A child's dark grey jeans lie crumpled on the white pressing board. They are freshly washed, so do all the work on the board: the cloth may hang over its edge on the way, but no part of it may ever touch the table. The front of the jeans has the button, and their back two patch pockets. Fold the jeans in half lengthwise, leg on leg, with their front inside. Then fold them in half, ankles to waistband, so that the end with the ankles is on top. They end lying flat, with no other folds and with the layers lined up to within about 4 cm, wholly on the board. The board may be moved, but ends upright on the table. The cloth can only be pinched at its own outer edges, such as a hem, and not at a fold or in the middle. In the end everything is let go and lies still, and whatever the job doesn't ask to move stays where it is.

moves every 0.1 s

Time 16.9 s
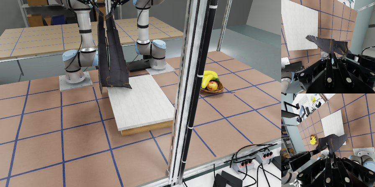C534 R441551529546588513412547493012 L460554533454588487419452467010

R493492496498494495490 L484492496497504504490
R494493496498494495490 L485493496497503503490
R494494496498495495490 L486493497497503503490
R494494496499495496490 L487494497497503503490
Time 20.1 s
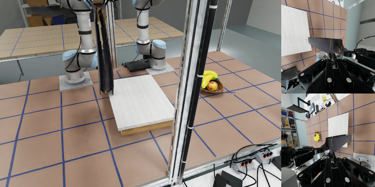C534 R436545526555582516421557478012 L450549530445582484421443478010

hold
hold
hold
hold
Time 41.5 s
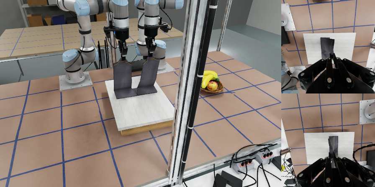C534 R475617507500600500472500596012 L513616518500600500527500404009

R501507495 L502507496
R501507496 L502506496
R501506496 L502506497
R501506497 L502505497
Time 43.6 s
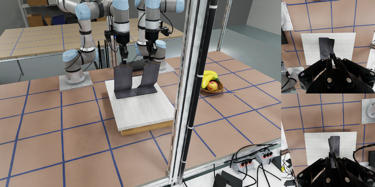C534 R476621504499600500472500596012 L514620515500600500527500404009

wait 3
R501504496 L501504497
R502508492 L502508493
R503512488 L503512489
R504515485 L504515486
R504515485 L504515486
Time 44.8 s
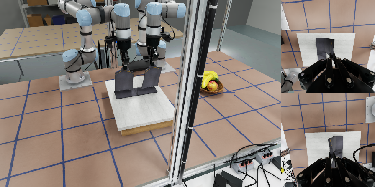C534 R477628498499600500472500596012 L516627509500600500527500404009

R504516485 L505515484
R504517485 L505515484
R504517485 L504516484
R505518485 L504516484
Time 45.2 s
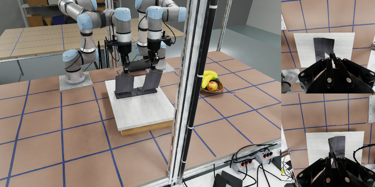C534 R478632494499600500472500596012 L517631506500600500527500404009

R505518484 L504517484
R505518484 L504517484
R504518484 L505517484
R504517484 L505517484
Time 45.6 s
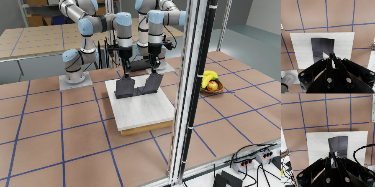C534 R479636491499600501472499596012 L518636502500600500527500404009

R505517484 L505517483
R505517483 L505517483
R505517484 L505517483
R505517484 L504517484
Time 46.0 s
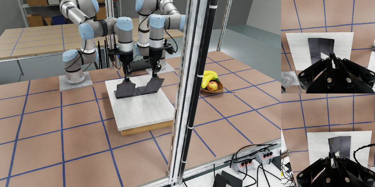C534 R480640488499600501472499596012 L519640499500600500527500404009

R505518485 L504518485
R505518485 L504519485
R504519485 L504519486
R504516488 L503516488
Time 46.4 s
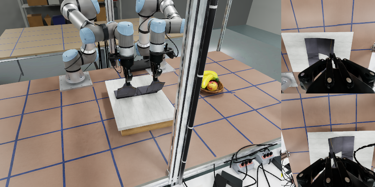C534 R481645484499600501472499596012 L520644495500600500527500404009

R503516488 L503516488
R504516488 L503516488
R504518487 L504517487
R504519487 L504518486
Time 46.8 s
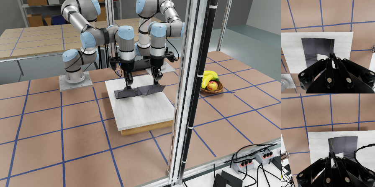C534 R482649481499600500472499596012 L521648493500600500527500404009

R503516488 L504516488
R503516489 L503517489
R503517489 L503517489
R504519489 L503519489
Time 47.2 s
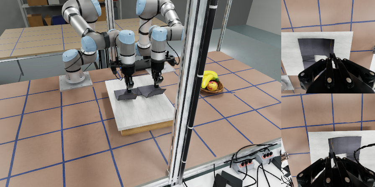C534 R483654478499600500472499596012 L522653490500600500527500404009

R504520489 L503520489
R504522489 L503521489
R503522490 L503522490
R503523490 L502523490
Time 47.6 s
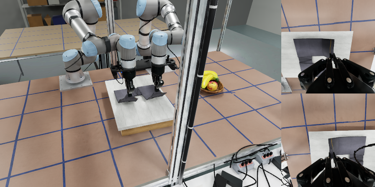C534 R484659476499600500472500596012 L523658487500600500527500404009

R503522490 L502522490
R503522490 L502522490
R503522489 L503522489
R503522489 L503522489
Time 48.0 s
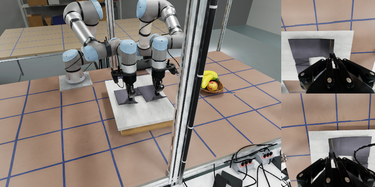C534 R484664473499600500472500596012 L523664485500600500527500404009

R503521489 L503521489
R503520490 L503519489
R503518490 L503517489
R503516490 L503515490
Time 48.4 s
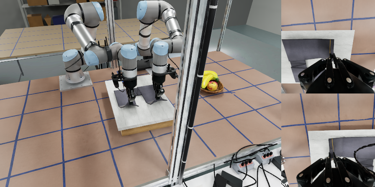C534 R485669471499600501472499596012 L524669482500600500527500404009

R503514491 L502514490
R503510493 L502510493
R503509494 L501509494
R502508494 L501509494
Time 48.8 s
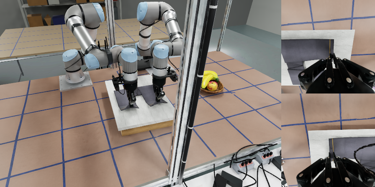C534 R485672470499600501472499596012 L524672481500600500527500404009

R502508495 L501508495
R502508495 L501508495
R502508495 L501508495
R502507495 L501507496
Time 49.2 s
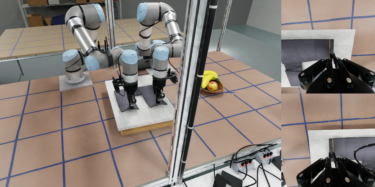C534 R486675469499600501472499596012 L524674480500600500527500404009

R502506496 L501507496
R501505496 L501506496
R501505496 L501505496
R501504497 L501505497
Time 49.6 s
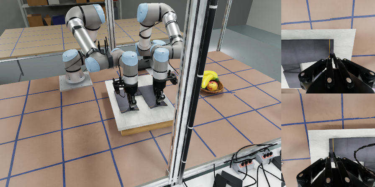C534 R486676468499600501472499596012 L525676479500600500527500404008

R501504497 L501504497
R501504497 L501504497
R501504497 L501503497
R501503497 L500503497
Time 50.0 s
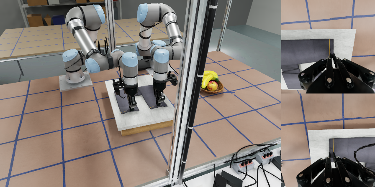C534 R486677468499600500472499596012 L525677479500600500527500404008

R501503498 L500503497
R501503498 L500503497
R501503498 L500503498
R501503497 L500503498
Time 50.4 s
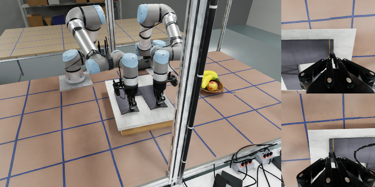C534 R486678467499600500472499596012 L525678478500600500527500404008

R501503497 L500503498
R501503498 L500503498
R501503498 L500503498
R501501498500500499521 L500502498500500500524
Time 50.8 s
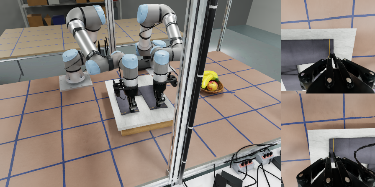C534 R486679467499600500472499596012 L525678478500600500527500404008

R501501498500500499521 L500501499500500500524
R501500499500500499521 L500500499500500500524
R501500499500500500521 L500499499500500500524
R500500499500500500516 L500499499500500500521
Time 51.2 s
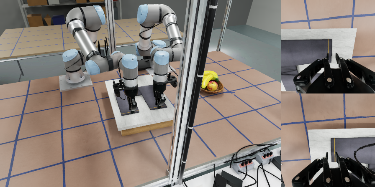C534 R486679467500600500473500596031 L525679478500600500527500404029

hold
hold
hold
hold
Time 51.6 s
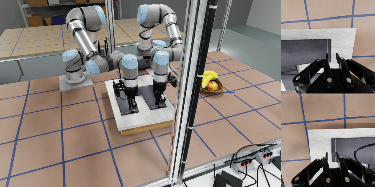C534 R486679467500600501472499596032 L525678478500600500527500404033

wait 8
R502500503 L498501501
R503500505 L496502502
R504501507 L495503502
R504501508 L493503503
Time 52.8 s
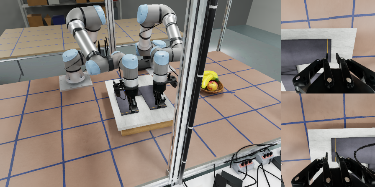C534 R487679467500600501473499596032 L525679478500600500528500404033

R504500508 L493502503
R504499508 L493502502
R504499507 L494501502
R503499506 L495500502
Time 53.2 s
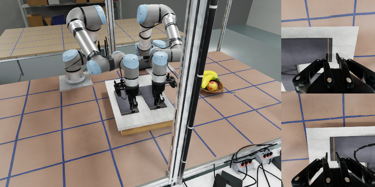C534 R487680469500600501473499596032 L523680478500600501528501404033

R502500504 L496501501
R501501503 L497502501
R501502502 L498502500
R501502501 L499503500
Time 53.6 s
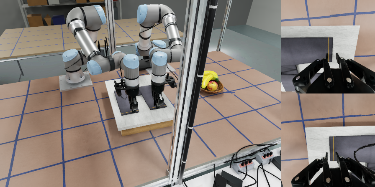C534 R488680469500600501473499596032 L523680479500600500528500404033

R501503501 L499503500
R501503501 L499504501
R500504501 L499505501
R500505502 L499505501
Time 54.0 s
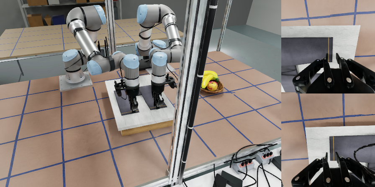C534 R488680469500600500473500596032 L523681479500600500528500404033

R500506502 L499505500
R500506502 L499505500
R500506501 L499505500
R500506501 L499504500
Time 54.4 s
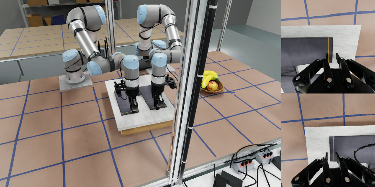C534 R488681469500600500473500596032 L523682479500600500528500404033

R500504501500499500467 L499503501500501500467
R500503501500499500467 L499503501500501500467
R500503501500499500467 L499502501500501500467
R500502501
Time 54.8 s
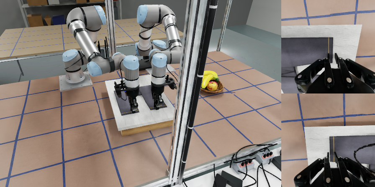C534 R488682469500600500472500596017 L522683479500600500527500404018

R500502501500500500478 L499501500500500500476
R500501501500500500488 L500500500500500500488
R501501501500500500488 L500500500500500500488
R501500501500500500488 L500500500500500500488
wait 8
R499491502 L500491503
R498483505500499500490 L499483506
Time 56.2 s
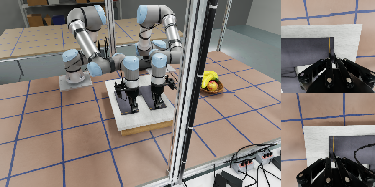C534 R488683470500600501472499596011 L522683479500600500527500404011

R496471510500498500490 L498471511500502500490
R495461514500497500490 L497461515500503500490
R492450523500495500490 L494450525500505500490
R489442532500493500490 L492442534500507500490
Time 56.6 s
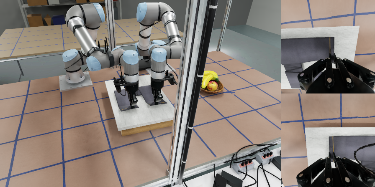C534 R487676472500600501470499596011 L522676482500600501525501403011

R485436544500491500490 L489435546500509500490
R481432553500490500490 L487431556500510500490
R485447544500492500490 L490446546500508500490
R483446548500491500490 L489445550499508500490
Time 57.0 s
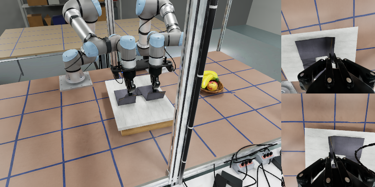C534 R483660484499600501463499593011 L519660494500600501518501402011

R482445551500491500490 L488443554499509500490
R480439557500489500490 L486438560499510500490
R484451547500491500490 L489450548500509500490
R483448550500490500490 L488447551500510500490
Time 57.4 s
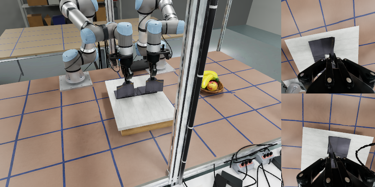C534 R480648494499600501457499590011 L517648505500600500511500401011

R482445551500489500490 L488444553500511500490
R480438556500488500490 L486437558500512500490
R484450545500490499490 L489449547500510500490
R484445546500489499490 L489444548500511500490
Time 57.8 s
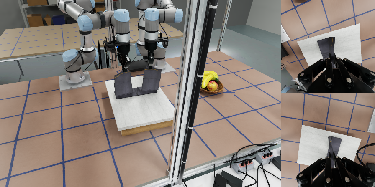C534 R475633507499600501448499585011 L514634518500600500501500400011

R484441546500488499490 L489439548500512500490
R484430547500484499490 L488429548500515500490
R487442536499487499490 L490441537499513500490
R487436535499485499490 L490435536499515501490
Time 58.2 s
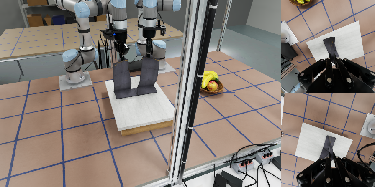C534 R472619518500600501439499579011 L511619529500600501490501400011

R486431534500483498490 L486431534498517502490
R484422535500480496490 L482422535498520504490
R487437528501483496490 L484437528498517503490
R484433528501481494490 L479433527497519505490
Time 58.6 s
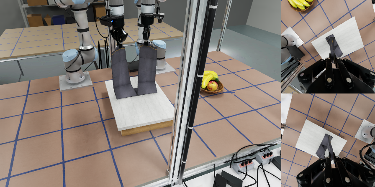C534 R469603525502600501428500570011 L508603536498600500476499403011

R482430528501479493490 L475431527497521506490
R479425525501476491490 L470427524496524508490
R478422523500473489490 L466423521495527509490
R477426516500472488490 L464428513493528510490
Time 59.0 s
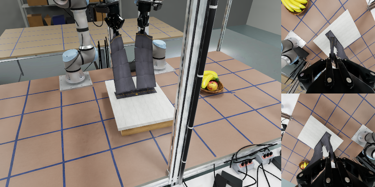C534 R464586531508600503417505555011 L501587542491600498458495409011

R478432510499471487490 L463434506492529511490
R476440503499471485490 L458443498491529511490
R474445498498471484490 L454449492490529512490
R476457496498475486490 L458460491491525511490
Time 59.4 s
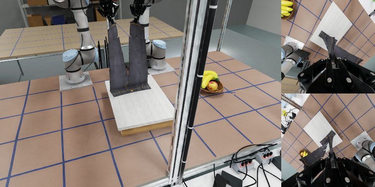C534 R459572532518598506407515534011 L491573542481598495439484422011

R479467496498480488490 L463470491492520509490
R483475496498484490490 L469477492494516507490
R485480497499487491490 L473482493495513506490
R486483497499489492490 L476485494495511506490
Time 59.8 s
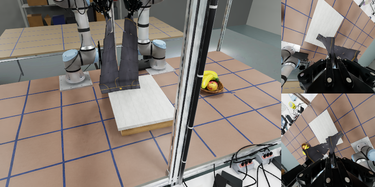C534 R454565531525596508405523520011 L484567540474596493430476433011

R487485497499490493490 L478487494495510505490
R488486497498491493490 L478488494495509505490
R488486497498491493490 L478488494495509505490
R488486497498491493490 L478488494495509505490
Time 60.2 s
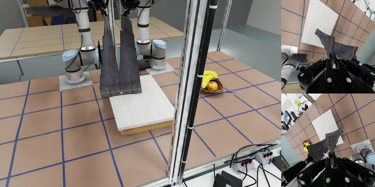C534 R451562531531595510405530511011 L478564539469595491426470440011

R487486497498491493490 L478488494495509505490
R487487497498491493490 L478488493495509505490
R489488497498493493490 L480489494495508504490
R489488497498493493490 L480489494495507504490
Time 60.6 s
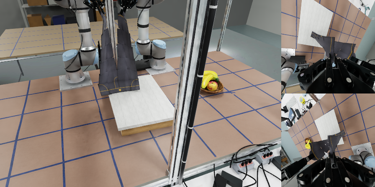C534 R448559530535593511406535504011 L473561537464593490423465447011

R489488497498493493490 L480489494495507504490
R489487497498493493490 L480488494495507505490
R489486497498492493490 L479487494495508505490
R491488498498493494490 L482489495496507504490
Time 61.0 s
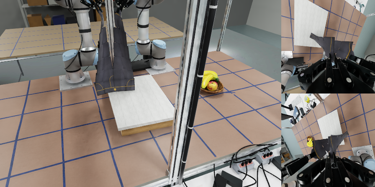C534 R446556529540591512408540498011 L468559536460591489421460453011

R491488498498493494490 L482489495495507504490
R491488497498494494490 L482489495495507504490
R490488497498494494490 L480488494495507505490
R490487497498494494490 L480488494495507505490
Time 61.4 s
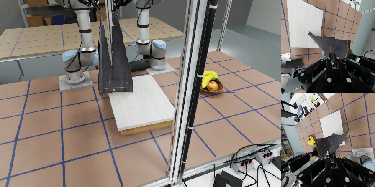C534 R444554529543589513410544493011 L464557535457590488420456458011

R491489497499494494490 L482490495496506504490
R491490497499494494490 L483490495496505504490
R492490497499495495490 L484491496496505503490
R492491497498495495490 L485491496496504503490
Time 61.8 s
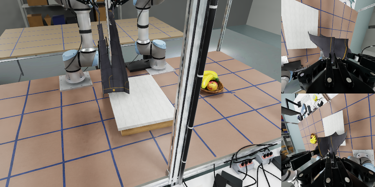C534 R441551528547587514413548488011 L459554533453587487420452464011

R493491497498496495490 L486491496496504503490
R493492498498496495490 L487492496496504503490
R494492498499496496490 L488492496496504503490
R495494498499497497490 L490493497497503503490
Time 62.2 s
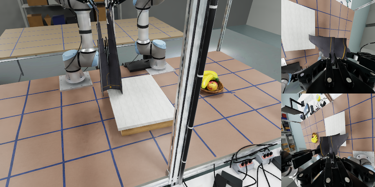C534 R439549527549586515416551484011 L456553532451586486420449468011

R496494498499497497490 L490494497497503502490
R496495498499498497490 L491494498497503502490
R496495499499498497490 L492495498498502502490
R496495499499498497490 L492495498498502502490
